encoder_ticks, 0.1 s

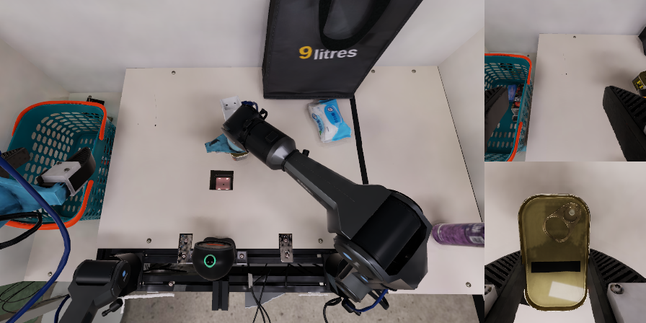R joints 42 108 -84 -8 58 32, 323 -15 220, 23 8 -97, 26 -96 -1, 53. L joints -2 42 -67 -1 68 0, 211 283 470, 78 -2 -63, -1 -100 2, 95. Camera 92 -33 827, 29 1 -96, 0 -100 -1
2522,3278,1097,1962,2706,2416,53,2028,2524,1290,2041,2826,2048,95

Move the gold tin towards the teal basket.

2537,3324,1069,1952,2697,2433,42,2028,2524,1290,2041,2826,2048,95
